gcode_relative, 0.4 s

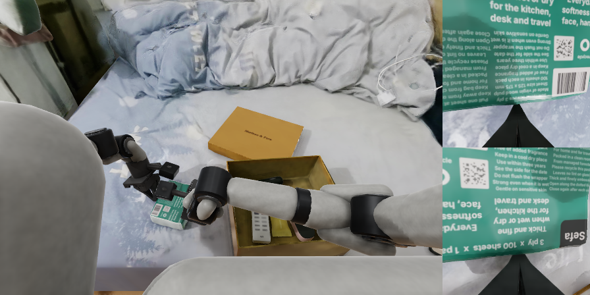R 378 134 36, 34 25 -91, 93 -25 28, 0. L 410 256 32, -35 -24 -91, -92 25 29, 0. Base. Camera 65 59 602, 70 0 -72, 0 -100 0

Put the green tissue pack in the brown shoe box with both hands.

T1 G91 G1 X1.4 Y17.7 Z-2.4 A-0.4 B0.2 C0.0 S0.0
T2 G91 G1 X-1.8 Y-20.9 Z1.3 A-0.6 B-0.7 C0.5 S0.0
